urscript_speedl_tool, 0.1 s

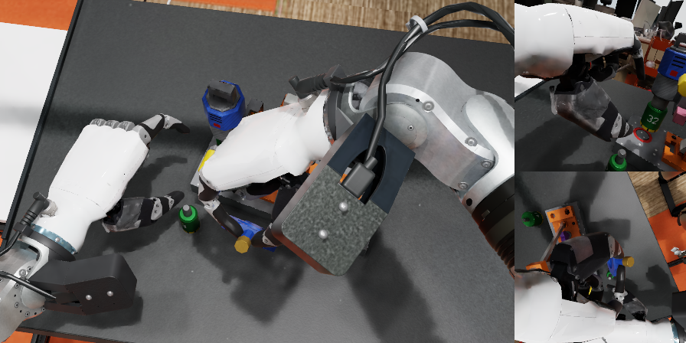R -9 534 173, -8 90 -42, -89 13 45, 10, tips 10 91 180, 0 116 179, -11 82 116, -28 85 117, -46 87 119. L -87 645 295, 65 66 37, -10 55 -83, 65, tips 6 -62 187, -4 -145 182, -16 -84 118, -33 -83 117, -51 -87 118. Camera 765, 0 91 41, 100 0 0

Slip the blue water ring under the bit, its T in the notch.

speedl(in_tool([-0.003, -0.004, 0.002, 0.00, 0.00, 0.00]), a=5) # right
rq_move(255) # right
set_thumb([0.000, 0.000, 0.000]) # right
set_index([0.000, 0.000, 0.000]) # right
set_middle([0.000, 0.000, 0.000]) # right
set_ring([0.000, 0.000, 0.000]) # right
set_little([0.000, 0.000, 0.000]) # right
speedl(in_tool([0.051, 0.017, -0.070, 0.24, -0.12, 0.65]), a=5) # left
rq_move(67) # left
set_thumb([0.000, 0.000, 0.000]) # left
set_index([0.000, 0.000, 0.000]) # left
set_middle([0.000, 0.000, 0.000]) # left
set_ring([0.000, 0.000, 0.000]) # left
set_little([0.000, 0.000, 0.000]) # left
